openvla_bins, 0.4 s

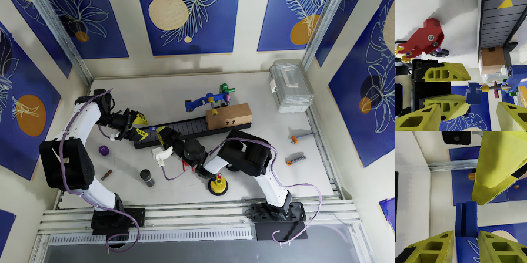R -152 0 919, -77 -57 29, 6 -52 -85, 19. L -203 -10 901, 81 24 54, -9 -86 50, 46. Camera 941, -3 -53 -85

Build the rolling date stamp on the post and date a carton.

128 128 128 128 128 128 20 134 129 132 129 127 127 127
